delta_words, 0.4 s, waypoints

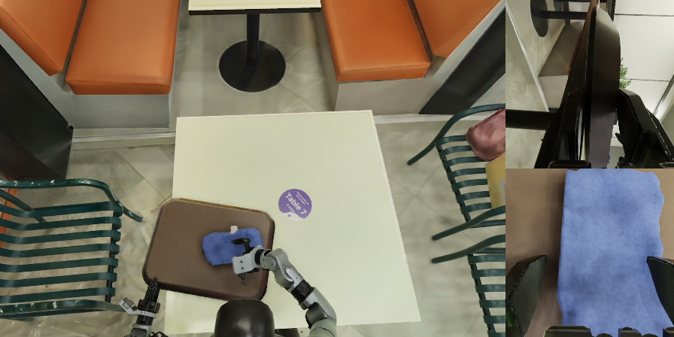R -40 1122 216, -72 66 23, -14 -45 88, 75. L -301 1161 133, 16 6 99, 1 -100 6, 24. Camera 1173, 1 91 42, 100 -1 0

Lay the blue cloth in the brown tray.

R down 8 near 2 tipnear 1 ccw 1 tipright 1 close 56 L right 0 close 24
